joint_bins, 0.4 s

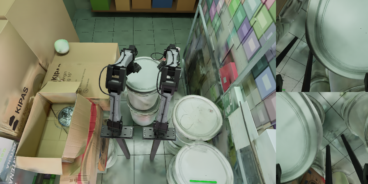R joints -8 121 99 -65 -1 33, 416 -191 1049, 6 1 -100, -66 -75 -5, 97. L joints -10 119 96 -64 0 -50, 404 65 1045, 5 -1 -100, 64 -77 4, 97. Camera -314 -40 2060, 49 4 -87, 5 -100 -2

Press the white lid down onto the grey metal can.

122 114 111 132 128 122 254 128 114 112 130 128 128 255
